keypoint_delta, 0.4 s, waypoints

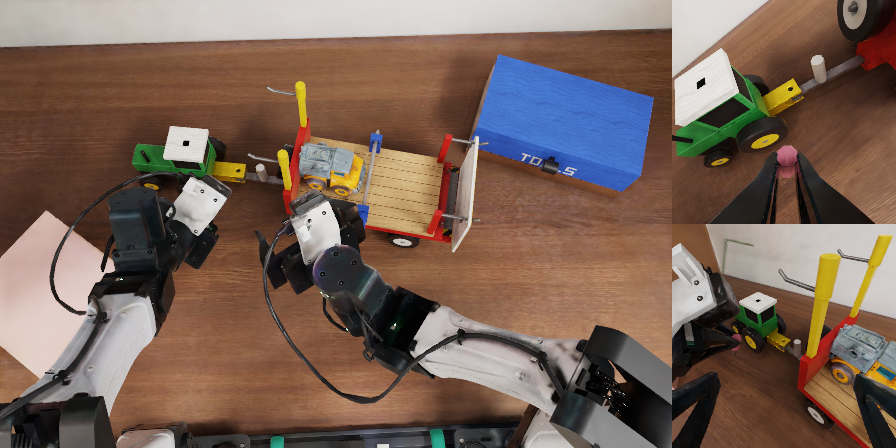R -58 716 284, -53 32 78, 83 2 56, 98. L -204 791 332, 18 64 75, 82 32 -47, 13. Camera 898, 0 93 36, 100 0 0

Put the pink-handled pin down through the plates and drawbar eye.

R506510495499506499508502502 L525478521483465533486482512
